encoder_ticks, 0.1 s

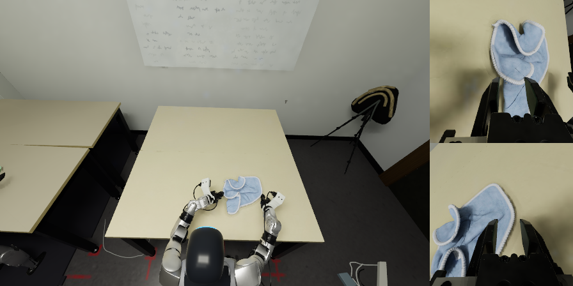R joints -35 -29 -36 6 54 60 -18, 380 -325 77, 84 -16 -51, -41 -82 -41, 29. L joints -64 14 -20 19 -100 42 50, 388 -60 88, 56 -57 -61, -8 -76 64, 31. Camera -57 -2 1018, 67 -2 -74, 0 -100 3
1655,1719,1634,2118,2659,2725,1840,29,1316,2212,1820,2269,911,2530,2613,31

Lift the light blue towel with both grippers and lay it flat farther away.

1658,1720,1626,2117,2667,2732,1839,30,1313,2212,1826,2274,911,2533,2614,32
